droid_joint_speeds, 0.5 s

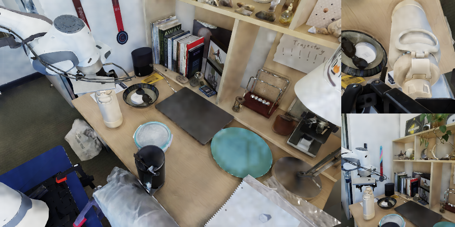R joints -11 -15 32 -145 39 142 -72, 453 215 239, 17 35 -92, -89 45 0, 88. Camera 273 -454 744, 44 53 -72, 77 -64 0

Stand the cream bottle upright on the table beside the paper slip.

[0.01, 0.03, 0.00, -0.01, 0.01, 0.05, 0.00, 0.61]
